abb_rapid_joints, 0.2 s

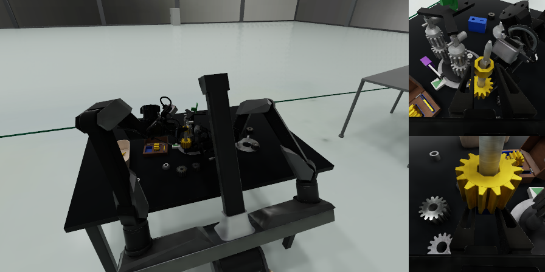R joints 47 114 -54 -51 21 -31, 323 80 78, 26 92 -30, 96 -26 2, 22. L joints -35 73 -35 -34 -21 24, 316 94 203, 48 -82 -32, -86 -50 0, 26. Camera -512 246 680, 81 -25 -53, -29 -96 0
T_ROB_R: MoveAbsJ [46.7,113.9,-53.8,-51.4,20.7,-31.2], vmax, fine, tool0;
T_ROB_R: g_MoveTo 22.0;
T_ROB_L: MoveAbsJ [-35.0,73.3,-35.2,-34.3,-20.6,24.4], vmax, fine, tool0;
T_ROB_L: g_MoveTo 25.6;

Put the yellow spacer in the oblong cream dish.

T_ROB_R: g_MoveTo 0.0;
T_ROB_L: MoveAbsJ [-38.1,68.7,-43.4,-22.9,-18.0,24.1], vmax, fine, tool0;
T_ROB_L: g_MoveTo 14.6;
